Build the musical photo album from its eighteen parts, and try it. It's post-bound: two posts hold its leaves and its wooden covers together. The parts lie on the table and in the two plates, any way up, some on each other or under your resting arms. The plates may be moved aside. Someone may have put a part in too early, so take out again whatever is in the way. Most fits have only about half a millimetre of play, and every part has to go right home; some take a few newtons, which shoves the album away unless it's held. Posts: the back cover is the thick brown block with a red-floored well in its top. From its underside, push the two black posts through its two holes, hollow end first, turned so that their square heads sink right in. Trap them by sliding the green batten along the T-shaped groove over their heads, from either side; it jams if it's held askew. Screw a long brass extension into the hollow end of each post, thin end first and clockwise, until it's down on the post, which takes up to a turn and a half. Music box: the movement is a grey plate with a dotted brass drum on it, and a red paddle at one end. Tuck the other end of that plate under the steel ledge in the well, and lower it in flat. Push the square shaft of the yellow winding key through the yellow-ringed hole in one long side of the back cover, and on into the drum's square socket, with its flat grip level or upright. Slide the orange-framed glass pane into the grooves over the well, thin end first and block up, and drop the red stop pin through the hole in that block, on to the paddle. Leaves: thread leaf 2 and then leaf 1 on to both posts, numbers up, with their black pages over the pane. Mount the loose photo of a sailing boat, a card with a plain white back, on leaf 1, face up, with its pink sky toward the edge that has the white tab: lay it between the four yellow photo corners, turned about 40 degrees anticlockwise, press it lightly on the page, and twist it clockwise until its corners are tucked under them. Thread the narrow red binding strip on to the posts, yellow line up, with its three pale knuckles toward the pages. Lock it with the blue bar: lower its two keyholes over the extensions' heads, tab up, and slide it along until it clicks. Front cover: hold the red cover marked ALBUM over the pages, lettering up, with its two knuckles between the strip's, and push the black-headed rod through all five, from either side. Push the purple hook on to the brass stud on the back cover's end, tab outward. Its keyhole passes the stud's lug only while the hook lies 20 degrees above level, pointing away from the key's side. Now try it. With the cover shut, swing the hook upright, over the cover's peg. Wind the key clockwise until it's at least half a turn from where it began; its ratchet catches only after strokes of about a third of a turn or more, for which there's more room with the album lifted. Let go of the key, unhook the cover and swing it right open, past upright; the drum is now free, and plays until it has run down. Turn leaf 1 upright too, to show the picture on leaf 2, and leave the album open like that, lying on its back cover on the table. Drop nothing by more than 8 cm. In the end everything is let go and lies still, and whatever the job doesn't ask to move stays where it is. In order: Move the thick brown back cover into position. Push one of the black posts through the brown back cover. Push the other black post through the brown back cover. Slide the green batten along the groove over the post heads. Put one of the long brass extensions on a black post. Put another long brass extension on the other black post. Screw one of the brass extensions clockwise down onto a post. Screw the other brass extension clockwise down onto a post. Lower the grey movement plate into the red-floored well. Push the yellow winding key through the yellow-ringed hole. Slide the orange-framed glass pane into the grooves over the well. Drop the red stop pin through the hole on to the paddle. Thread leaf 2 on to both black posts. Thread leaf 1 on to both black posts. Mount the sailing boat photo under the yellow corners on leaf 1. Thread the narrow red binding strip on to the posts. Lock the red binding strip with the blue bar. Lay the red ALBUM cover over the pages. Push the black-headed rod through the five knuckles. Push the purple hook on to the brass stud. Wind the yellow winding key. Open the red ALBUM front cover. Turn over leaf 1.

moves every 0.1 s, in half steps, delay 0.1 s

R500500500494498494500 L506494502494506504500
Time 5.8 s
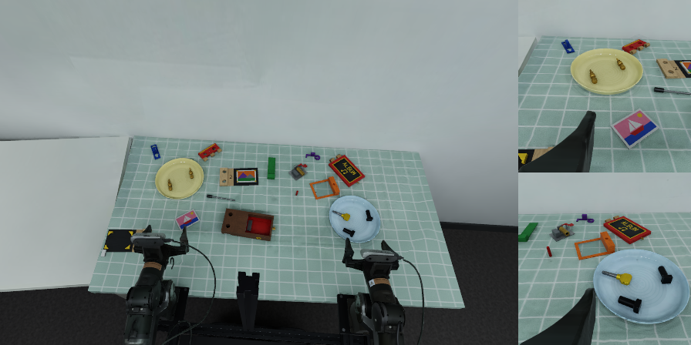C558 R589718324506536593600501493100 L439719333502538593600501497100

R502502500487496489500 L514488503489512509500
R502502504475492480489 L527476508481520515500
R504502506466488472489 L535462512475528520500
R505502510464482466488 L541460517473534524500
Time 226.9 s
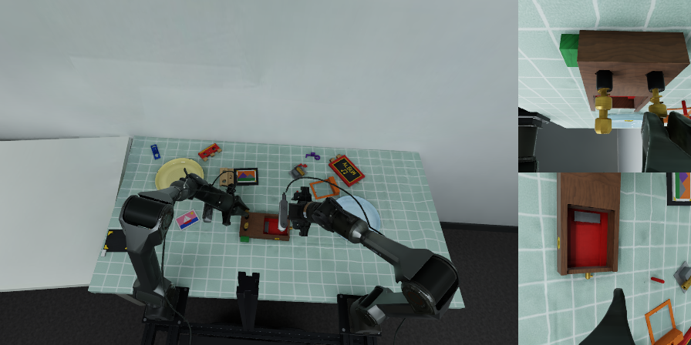C558 R535720350476585547505453588058 L499739354573568494508499600013

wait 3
L500504500
L500506500
L500508500
L502508500
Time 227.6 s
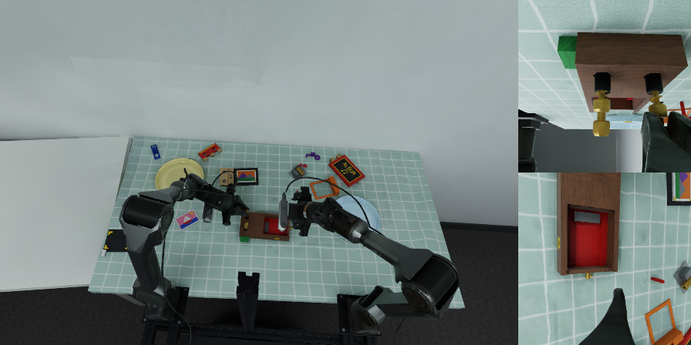C558 R535720350476585547505453588058 L499740354573568495508499600013

L502506500
L502506500
L500504500
hold
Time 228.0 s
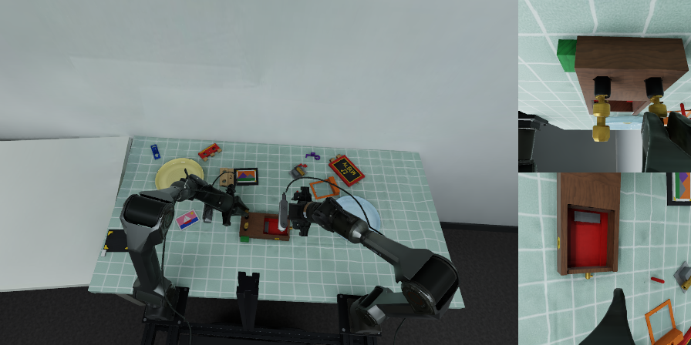C558 R535720350476585547505453588058 L499741354573568495508499600013

hold
hold
R500502500496508502500 L500502500500500500514
R502506498492514506500 L500500500500500500508
R502512496487526513500 L500500500500500500505
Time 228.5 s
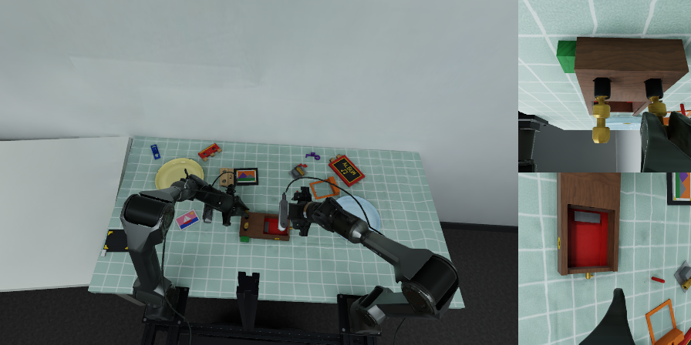C558 R535720350477585547506453588058 L499741354573568495508499600018

R500518496481534517500
R500524496477540519505 L484486499
R502528496475542520505 L468470500
R502528496475542520505 L465462492499508510500
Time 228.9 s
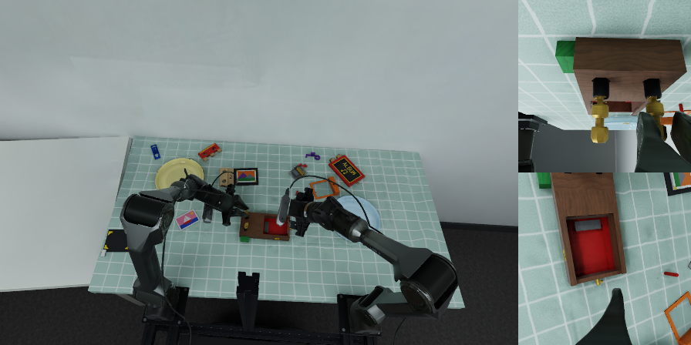C558 R535721350476587543526462589062 L498740355573568496507499600021

R500526494475542520500 L471458484499518520500
R500528494475544520500 L489466479498526528500
R500528494473544520500 L500474474500530534500
R500528494473544518500 L510482469498532538500
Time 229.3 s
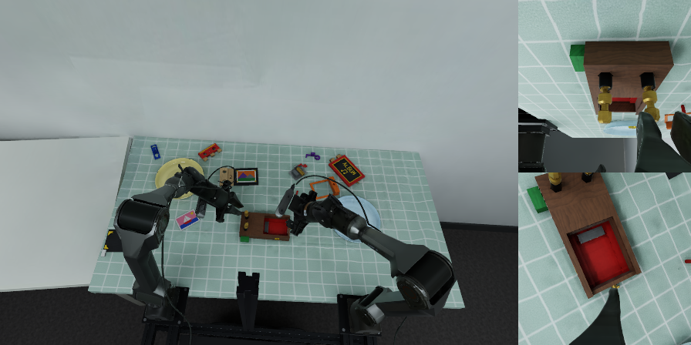C558 R536724349476589538549477584065 L494736353565575490515500599021

R500528494475542518500 L512486471498534540500
R500526494475544516505 L511490479503530542500
R500526494475544518505 L507496484505526544500
R500526494475544516505 L502502494509518548500
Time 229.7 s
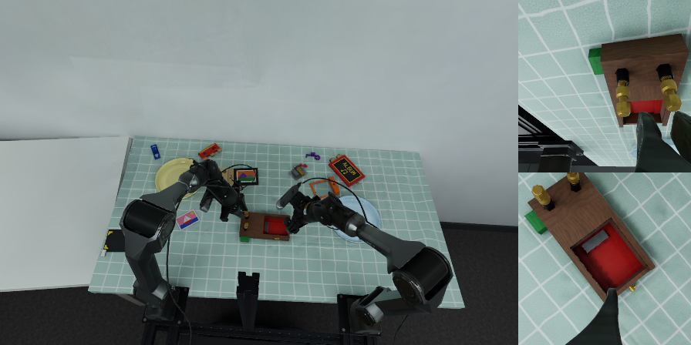C558 R536727348475591533569493572069 L496734350546587481531504595021

R500526494475544516500 L500502504513514547500
R500526494475544516500 L501500514519510547505
R500526494475544516500 L501498520523508545505
R498524494475544516500 L501496520522504537500
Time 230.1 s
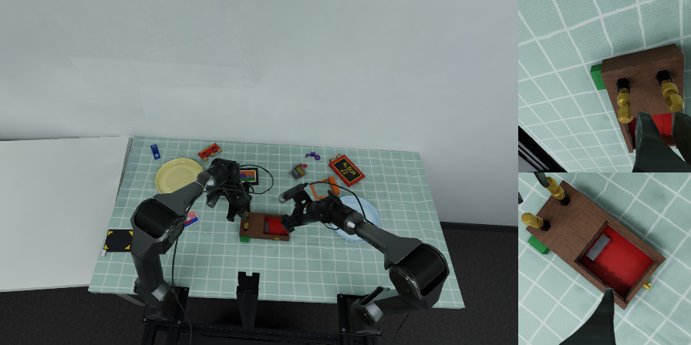C558 R536730347474592528584508553072 L497734350522596484538506592023

R498524494473544516500 L501494520522502529500
R498524494473544514505 L501494518517500521500
R500524494473544514505 L501494516515500517500
R498522494475544514505 L501494514511500513500
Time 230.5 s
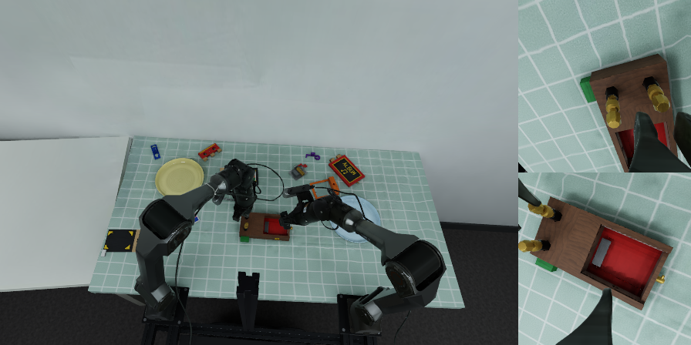C558 R535733346472593523593521529076 L498735352509599494539502592025

R498520496475544514500 L501494510509502511500
R498522496475544514500 L500494508506502508500
R498522496475544512500 L499494508506502508500
R498522494473544512500 L499492508506500506500
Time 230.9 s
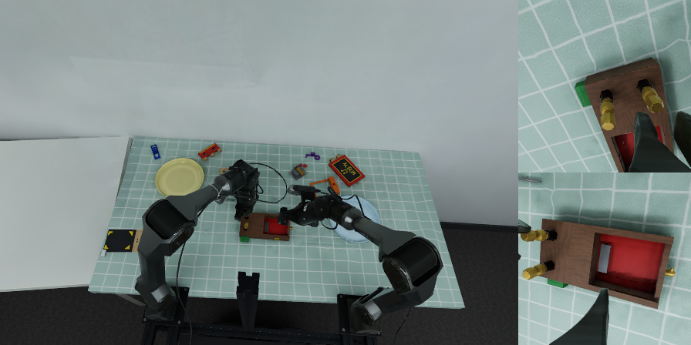C558 R535735346469593519595531503079 L499735353505600497540501592025

R498522494473546512500 L499492508504500506500
R498520496473546512505 L498492506
R496520496473544512505 L500494504
R496520496473544512500 L498494504
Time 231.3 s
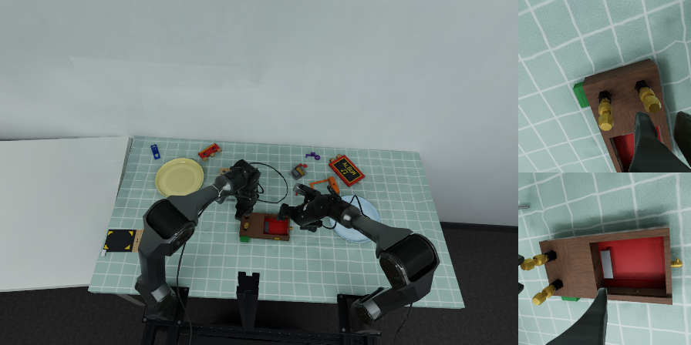C558 R534737345467593515590536475083 L499734354504600498539501592025

R496520496473544512500 L498494504
R496518498475544512500 L498494506
R496518498475544512500 L498494506
R496518498473544512505 L498494504
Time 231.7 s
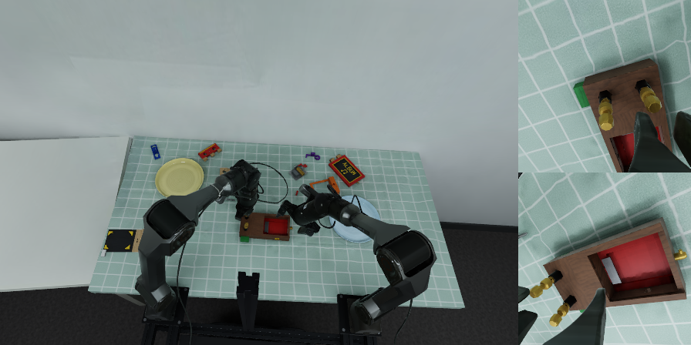C558 R534739345464592512578537450084 L499735354503600498539501592025

R498520496473544510505 L498494504
R498520496471544510505 L498494504
R498518498473544510500 L498494504
R496518498473544510500 L498494504
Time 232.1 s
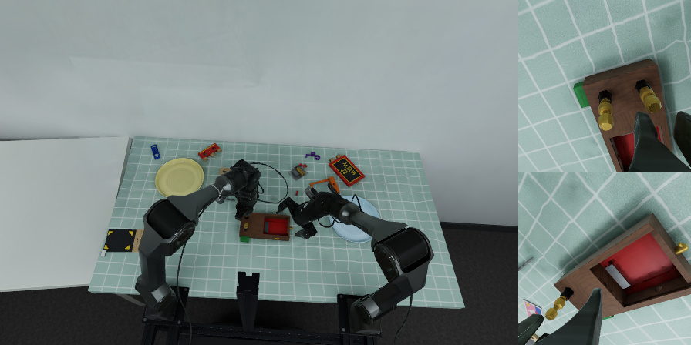C558 R533740345460591509561534428090 L499735354503600498539501592025

R496518498471544510500 L498494504
R496518498471544510500 L498496504
R496516500471544512500
R496514500471544512505
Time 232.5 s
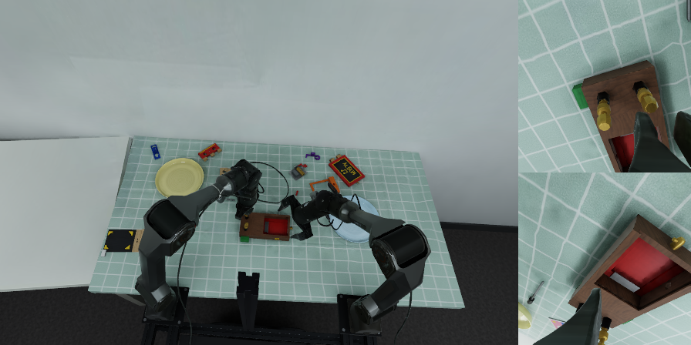C558 R532742346457590507540526412091 L498734354502600499540500592025

R496516500471544510505
R496516500471542510500
R496516500471542510500
R496514500474536508500
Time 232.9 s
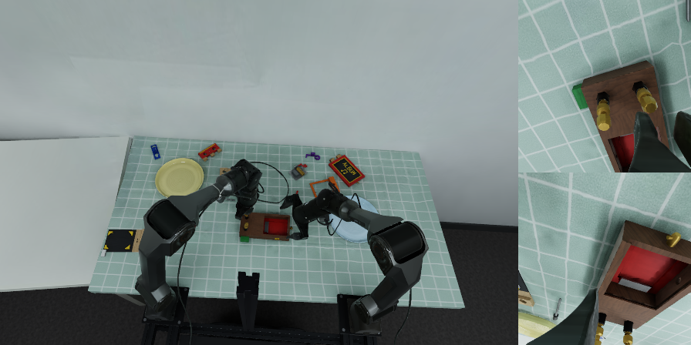C558 R531743346453588506516515402095 L498734354502600499540500592025

R496512500476530507500
R496510498482522505500
R496508498486518505500
R496508498488512503500
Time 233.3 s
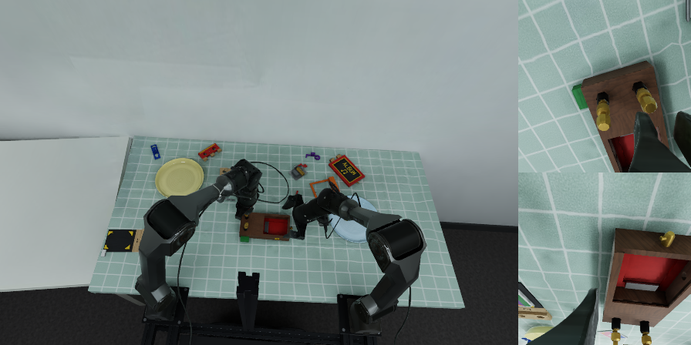C558 R531743347451587505499505400095 L498734354502600499540500592025

R498508498490510503500
R500508498492508500500
R498508498492506500500
R498508498494504500500
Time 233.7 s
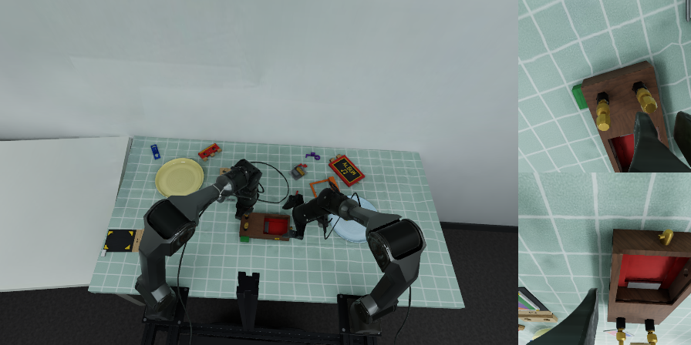C558 R531744347450587505495503400095 L498734354502600499540500592025

R498508498494502500500
R498506498
R498506498
R498506498
R498506500
R498506498
R498506498
R498506498
R498506498
R498506500
R498506500
R498506498
R498504498
R498504500
R488520497
R478534495494502502500
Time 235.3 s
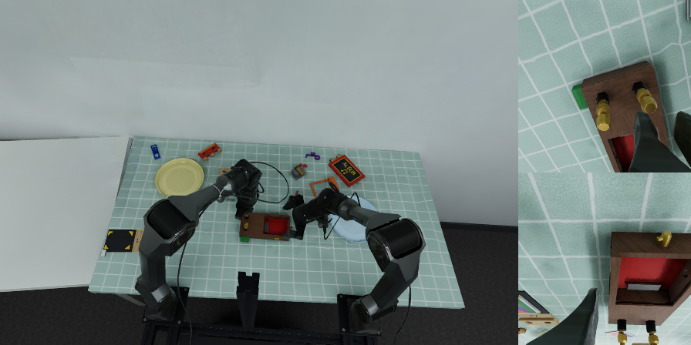C558 R531744347450587505493502400095 L498734354502600499540500592025

R476536498
R478536497
R482534499
R486532497
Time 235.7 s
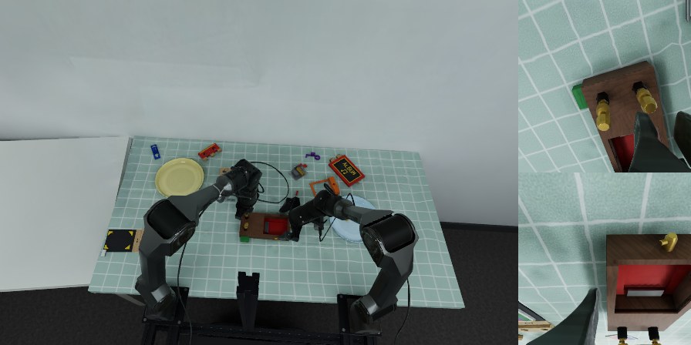C558 R527748346449586503492499400095 L498734354502600499540500592025

R490526497
R490524497
R490524497
R492522497
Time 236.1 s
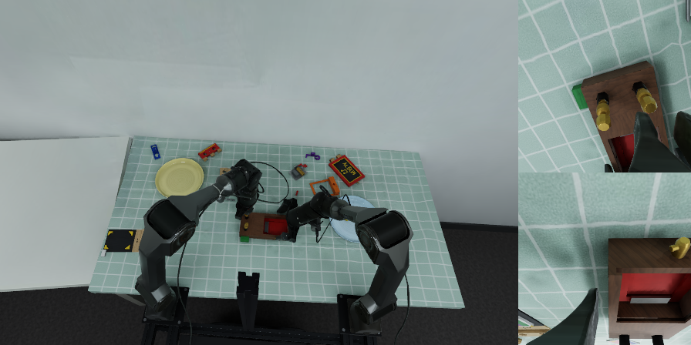C558 R526751347449586504492500400095 L498734354502600499540500592025

R494520496
R494520498
R494518498
R496516498
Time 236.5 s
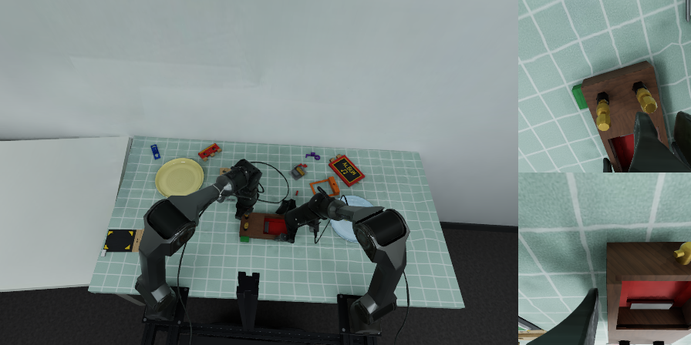C558 R525753346449586504492499400095 L498734354502600499540500592025

R496514498
R496512498
R498510498
R498510498
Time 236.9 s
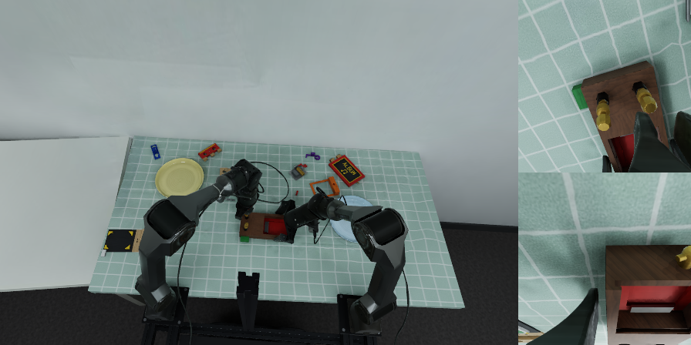C558 R525754346449586504492499400095 L498734354502600499540500592025

R498510498
R498510498
R498510498
R498510498
R498506498
hold
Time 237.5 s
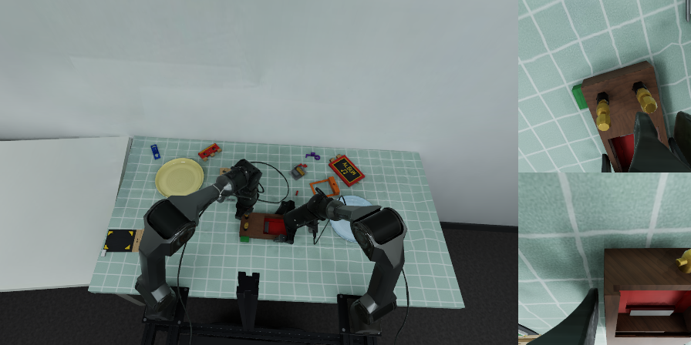C558 R524754346449586503492499400095 L498734354502600499540500592025

hold
hold
R500500500500500500484
R500500502500500500484
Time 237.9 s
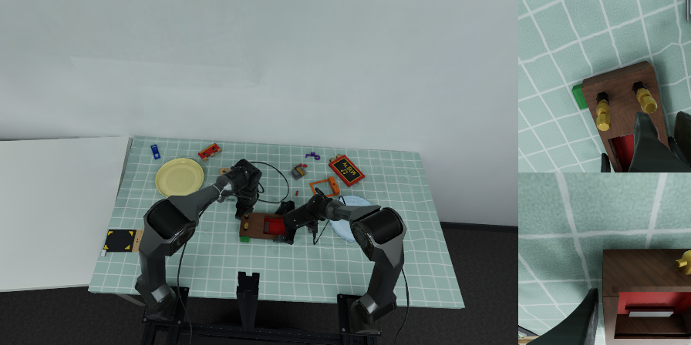C558 R524755346450586503492499400092 L498734354502600499540500592025

R500500502500500500492
R500500500500500500494
R500500500500500500494
R500500500500500500494
R500500500500500500504
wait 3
L500512500
L498522500
L498524502
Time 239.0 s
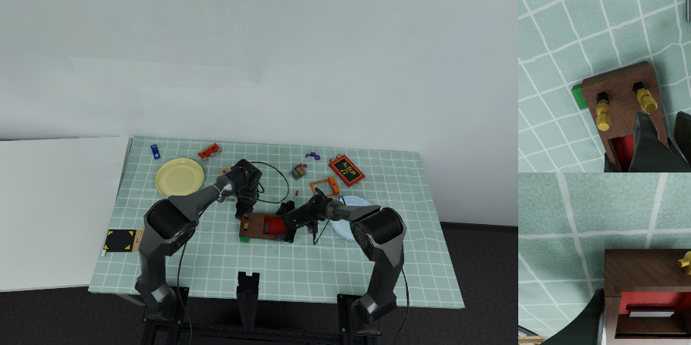C558 R524755346450586503492499400086 L498734354501600499540500592025

L496526500
L496526502
L496524502
L496524502
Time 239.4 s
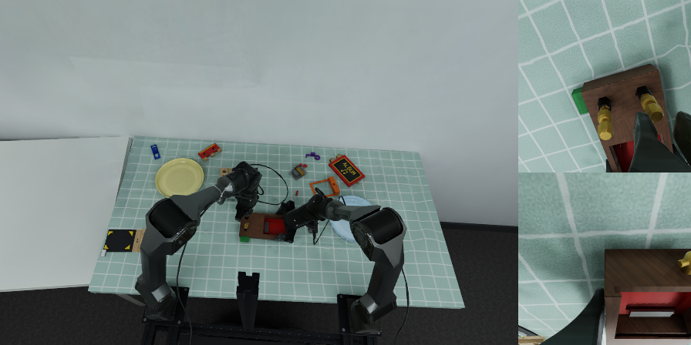C558 R524755346450586503492499400086 L498737354501600499540501592025

L496522500
L496520500
L496518500
L496514502
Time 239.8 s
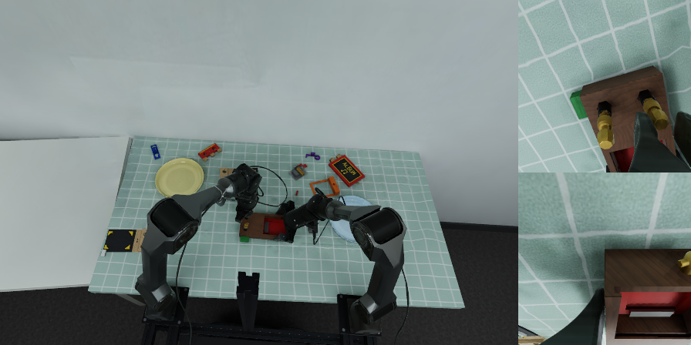C558 R524755346450586503492499400086 L498740354501600499540501592025

L496512502
L496510500
L496510500
L496508500
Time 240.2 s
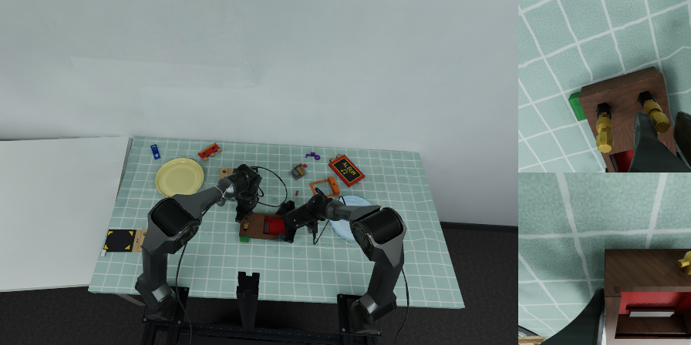C558 R524755346450586503492499400086 L498740354501600499540501592025

L496508500
L496508500
L496508500
L496508500
L496506500
L496504500
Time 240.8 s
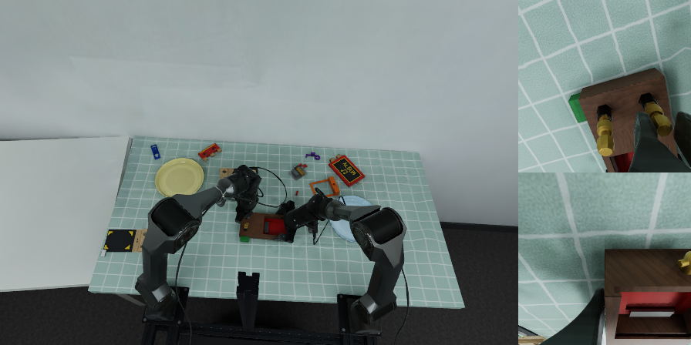C558 R524755346450586503492499400086 L498741354501600499539501592025

hold
hold
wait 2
L500498500502502498495
L502498500502500498495
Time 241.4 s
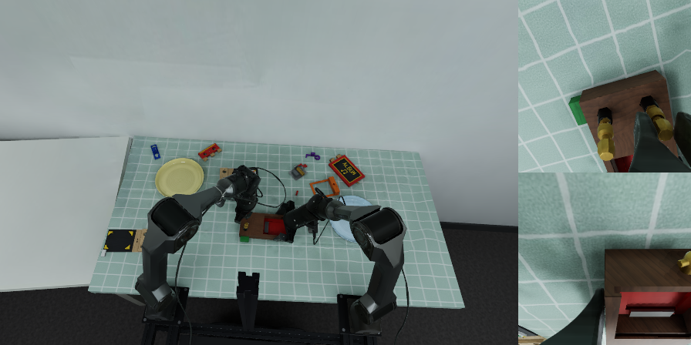C558 R524755346450586503492499400086 L497742354501600499539501592024

L502498500502500498495
L502494502502500498495
L502494500500500500495
L502494500500500500495
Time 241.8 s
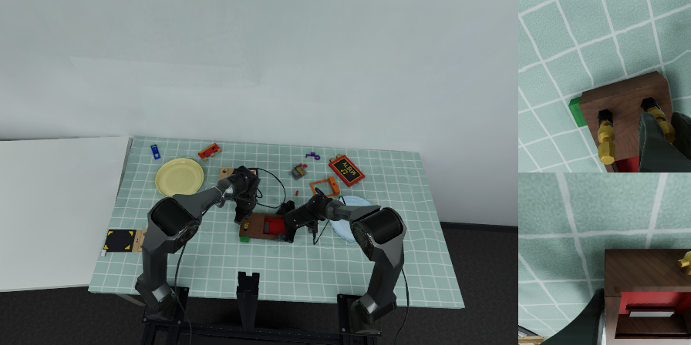C558 R524755346450586503492499400086 L497742354501600499540500592017

L502494502502500498495
L504494502502500498495
L504494502502500498495
L502494502500500500495
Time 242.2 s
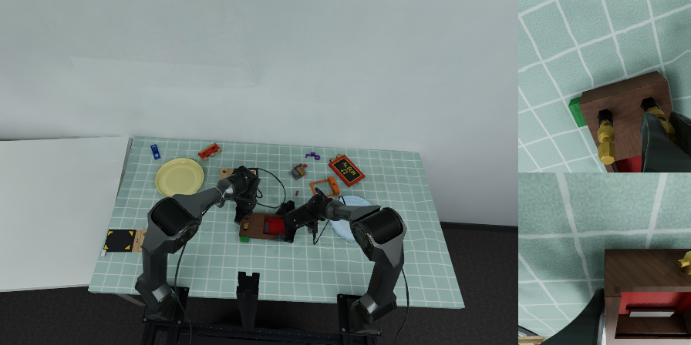C558 R524755346450586503492499400086 L497742354501600499540500592014

L502494502502542500508
L502494502502584500500
L504494502504618500500
L504494502504628500500
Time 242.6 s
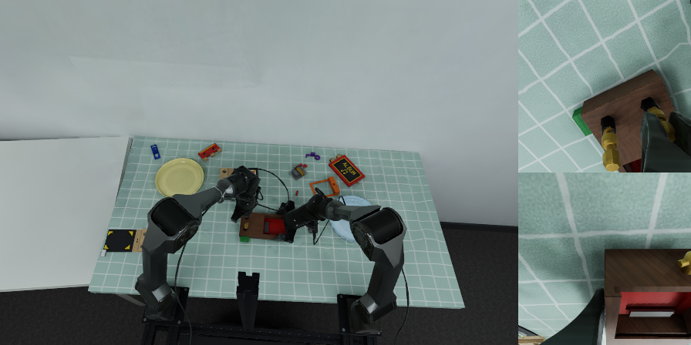C558 R524755346450586503492499400086 L497742354501600499563500578014

L502494500502630502500
L502494498502632502500
L502494498502632502500
L502496500502632502500
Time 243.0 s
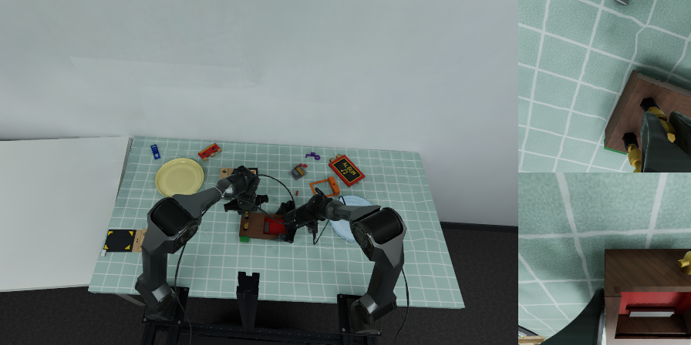C558 R524755346450586503492499400086 L497742355500600498599500516014

L502496500502632502500
L502496498502632502500
L500496498502632502500
L500496500502632502500
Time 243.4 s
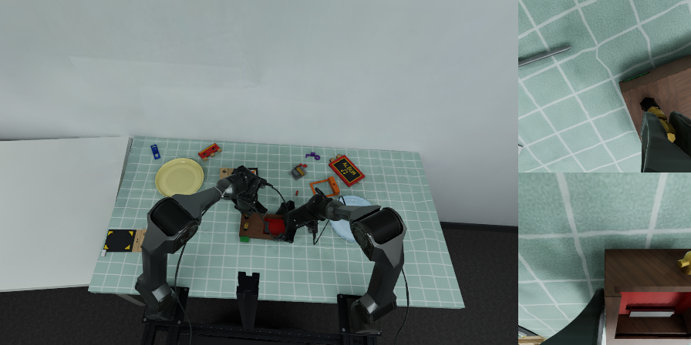C558 R524755346450586503492499400086 L498742355499600498583500445014

L500496500502632502500
L500494500502632502500
L500494500502630502500
L500494500502630502500
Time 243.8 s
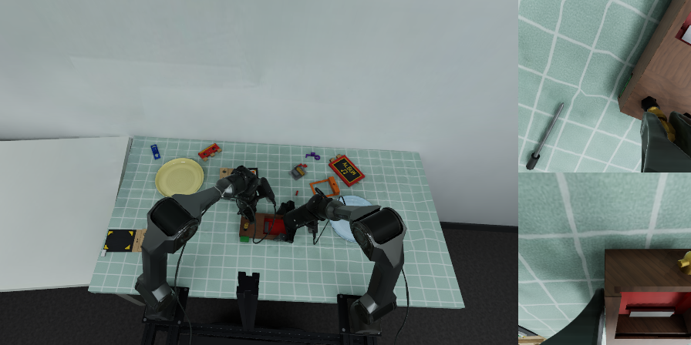C558 R524755346450586503492499400086 L498742355499600499524499403014

L500494502504632502500
L500494502504632502500
L500494502502606502500
L500494502502580502500
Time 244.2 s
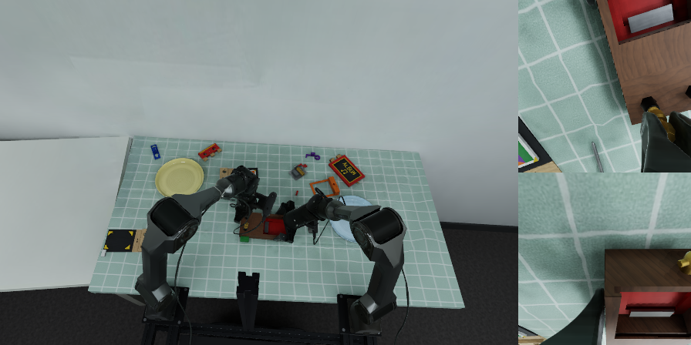C558 R524755346450586503492499400086 L498742355499600500453500412014

L500494502502544502514
L500494502502520500509
L502494502502506500500
L502494502
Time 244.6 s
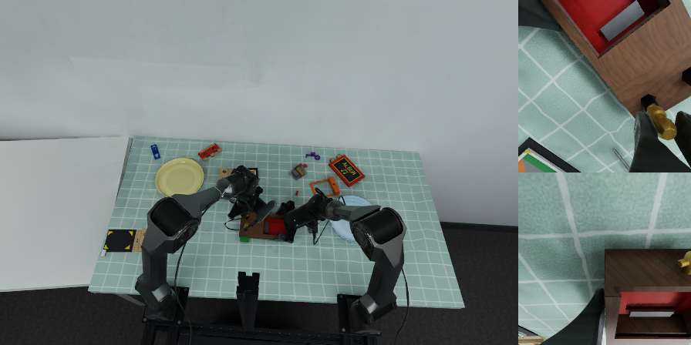C558 R524755346450586503492499400086 L498742355499600501431500427024

L502494502
L504494502
L504494500
L504494500500484498500
L504494500500466498500
L504494500498426498500
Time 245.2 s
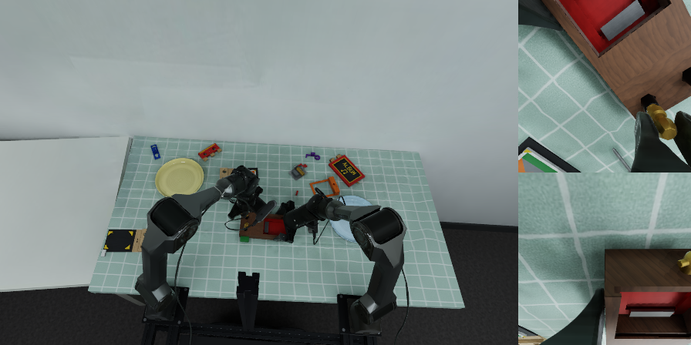C558 R524755346450586503492499400086 L498742355499600501434500425023

L502494502498396498500
L502494500498374496500
L502494500498368496500
L502496500498366496500
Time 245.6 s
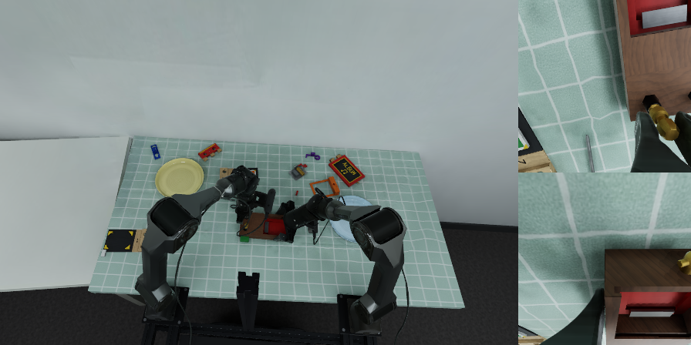C558 R524755346450586503492499400086 L498742356498600501482500402023

L502496498498366496500
L502496498498364496500
L502494496496364496500
L502494496496366496500
